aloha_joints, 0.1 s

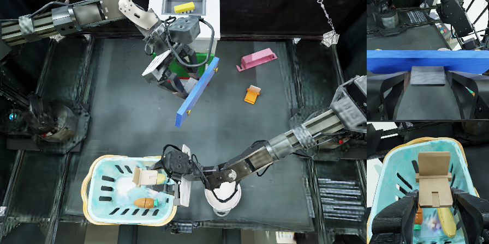R joints 25 17 13 -109 23 129, -189 98 172, -5 92 -38, 99 -2 -16, 40. L joints 19 0 -1 -46 63 50, 17 -3 306, -47 -63 -62, -87 44 21, 50. Camera -244 3 777, 34 2 -94, 3 -100 -1
[0.328, -0.001, -0.016, -0.801, 1.096, 0.876, 0.78, 0.441, 0.303, 0.230, -1.894, 0.396, 2.250, 0.62]

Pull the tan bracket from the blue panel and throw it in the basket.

[0.328, -0.001, -0.016, -0.801, 1.096, 0.876, 0.12, 0.434, 0.322, 0.177, -1.858, 0.365, 2.213, 0.00]
